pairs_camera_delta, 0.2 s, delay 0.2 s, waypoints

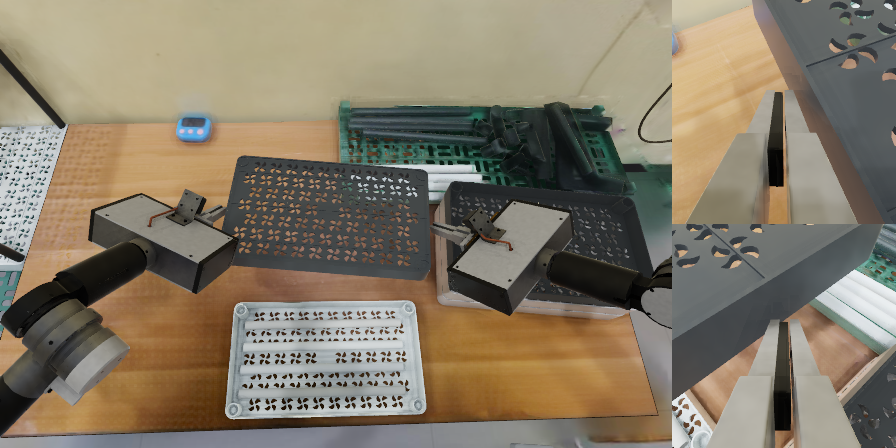R 159 8 624, -58 -24 78, 70 -63 34, 0. L -180 -18 619, 27 -32 91, 90 41 -13, 0. Camera 718, 5 -44 -90

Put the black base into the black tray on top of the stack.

R: position x=+101 y=+11 z=-2 rotation rx=+0.4 ry=-0.6 rz=-0.2 | L: position x=+103 y=+10 z=-4 rotation rx=-0.3 ry=+3.0 rz=+5.5
